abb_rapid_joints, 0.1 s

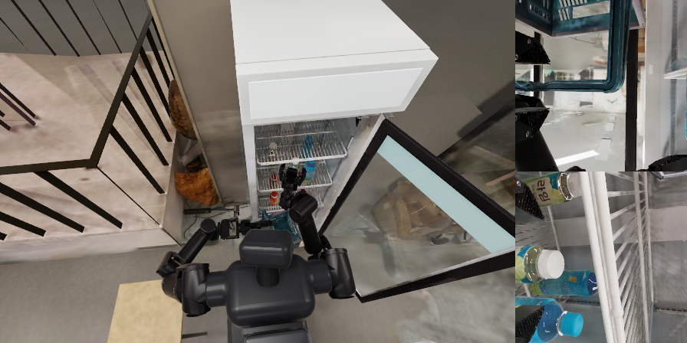R joints -16 -6 13 -131 -33 59 -60, 572 -212 458, 91 -34 -25, -35 -94 -1, 62. L joints -22 36 -44 -91 116 55 -16, 312 -66 312, -2 -100 0, 1 0 100, 12. Camera -112 27 1444, 56 -4 -83, -10 -100 -2
T_ROB_R: MoveAbsJ [-16.5,-5.8,13.3,-130.5,-33.4,58.8,-59.6], vmax, fine, tool0;
T_ROB_R: g_MoveTo 61.8;
T_ROB_L: MoveAbsJ [-21.9,36.4,-43.7,-90.5,115.6,55.5,-16.2], vmax, fine, tool0;
T_ROB_L: g_MoveTo 11.8;

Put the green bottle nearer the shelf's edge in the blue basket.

T_ROB_R: MoveAbsJ [-20.4,-8.9,14.0,-123.1,-35.2,53.5,-59.3], vmax, fine, tool0;
T_ROB_R: g_MoveTo 55.4;
T_ROB_L: g_MoveTo 0.0;
